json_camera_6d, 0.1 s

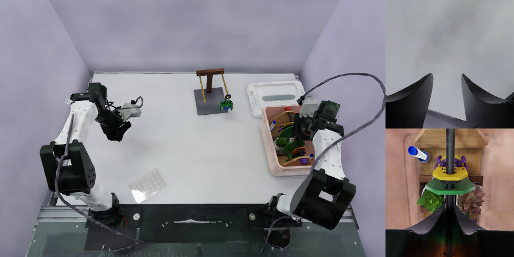R 411 21 940, -3 -11 99, 100 -5 2, 10. L -301 22 952, 32 34 89, 49 74 -46, 45. Camera 948, 0 -52 -86
{"right": {"position": [0.411, 0.021, 0.940], "rotation": [-0.045, -0.992, -0.114, 0.999, -0.048, 0.020], "gripper": 0.010}, "left": {"position": [-0.301, 0.022, 0.952], "rotation": [0.812, -0.579, -0.070, 0.490, 0.742, -0.458], "gripper": 0.045}}

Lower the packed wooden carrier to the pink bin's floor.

{"right": {"position": [0.406, 0.032, 0.948], "rotation": [-0.045, -0.993, -0.113, 0.999, -0.048, 0.022], "gripper": 0.000}, "left": {"position": [-0.301, 0.022, 0.952], "rotation": [0.812, -0.580, -0.069, 0.490, 0.741, -0.459], "gripper": 0.045}}
